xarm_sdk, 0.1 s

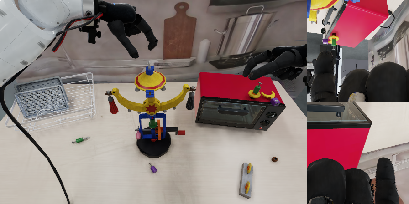R 477 -285 385, -5 85 -52, -83 26 50, 48, tips -20 -124 197, -13 -191 195, -4 -127 90, 6 -125 86, 10 -127 69. L 520 26 459, -35 -34 -87, 68 -73 1, 35, tips -31 135 191, -24 175 184, -11 134 94, -1 132 80, 10 126 67. Camera 95 -10 697, 69 2 -72, 0 -100 -3
right.set_servo_cartesian([476.9, -285.4, 385.0, 136.3, 43.5, -140.7])
right.set_gripper_position(461)
right.move_thumb(-20.2, -124.0, 196.9)
right.move_index(-12.7, -191.4, 195.3)
right.move_middle(-3.7, -127.0, 90.3)
right.move_ring(6.4, -125.3, 85.9)
right.move_little(10.3, -126.6, 69.4)
left.set_servo_cartesian([520.2, 26.4, 459.3, 179.1, 29.3, 42.4])
left.set_gripper_position(330)
left.move_thumb(-31.0, 135.2, 190.8)
left.move_index(-23.8, 175.4, 183.9)
left.move_middle(-11.0, 134.0, 94.4)
left.move_ring(-1.3, 131.7, 79.6)
left.move_little(9.9, 125.5, 67.0)

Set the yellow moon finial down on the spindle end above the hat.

right.set_servo_cartesian([485.7, -315.1, 371.8, 141.9, 37.3, -138.6])
right.set_gripper_position(448)
right.move_thumb(-20.3, -123.9, 196.9)
right.move_index(-12.6, -191.3, 195.3)
right.move_middle(-3.8, -127.0, 90.2)
right.move_ring(6.3, -125.3, 85.8)
left.set_servo_cartesian([520.4, 26.6, 459.0, 179.0, 29.3, 42.4])
left.set_gripper_position(355)
left.move_index(-23.7, 175.4, 183.9)
left.move_ring(-1.4, 131.8, 79.4)
